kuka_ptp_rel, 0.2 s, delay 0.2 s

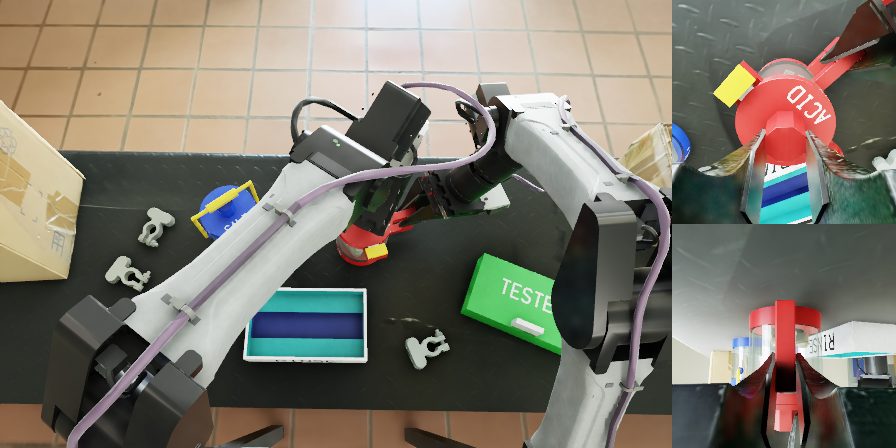R joints 6 128 98 -67 -29 76, 377 -79 59, -15 48 -87, -95 -30 0, 14. L joints -34 109 91 -47 -2 -6, 355 -9 120, 37 -20 -91, -46 -89 0, 30. Camera 102 30 702, 38 1 -93, 1 -100 0

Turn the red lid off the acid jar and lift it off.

R: GRIP(0.0)
L: PTP_REL {A1 -0.57, A2 0.29, A3 0.46, A4 -0.94, A5 -3.19, A6 -7.49}
L: GRIP(0.0)
